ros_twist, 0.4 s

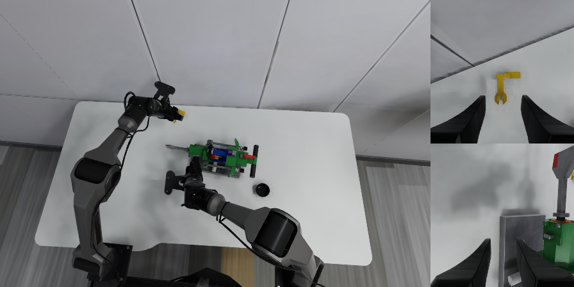R 298 56 73, 50 14 -85, 86 -9 50, 29. L 542 164 94, 43 -19 -89, -39 -92 1, 45. Camera 58 -45 958, 38 3 -92, 5 -100 -1

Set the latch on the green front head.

right_twist: {linear: {x: 0.000, y: 0.000, z: 0.000}, angular: {x: 0.00, y: 0.00, z: 0.00}}
right_gripper: {position: 0.030}
left_twist: {linear: {x: -0.007, y: 0.001, z: -0.002}, angular: {x: 0.01, y: 0.01, z: -0.01}}
left_gripper: {position: 0.046}
